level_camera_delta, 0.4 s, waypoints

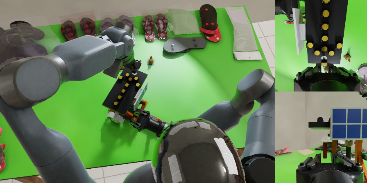R -68 1073 439, -89 0 45, 45 0 89, 25. L -13 959 571, 18 95 26, -89 5 45, 16. Camera 1206, 0 90 44, 100 0 0

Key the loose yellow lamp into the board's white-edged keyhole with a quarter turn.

R500500500500500500501 L499507499499500501484
